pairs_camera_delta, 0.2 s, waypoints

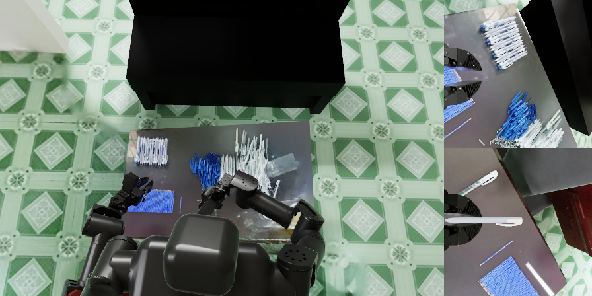R -81 273 1364, -38 55 75, -80 -60 3, 8. L -320 149 1333, 34 -32 88, 86 49 -15, 16. Camera 1467, 1 -30 -95

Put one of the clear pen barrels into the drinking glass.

R: position x=+30 y=-5 z=-16 rotation rx=-2.4 ry=-3.7 rz=+7.4 grip=-8 | L: position x=+0 y=+0 z=+0 rotation rx=+0.0 ry=+0.1 rz=+0.0 grip=+1
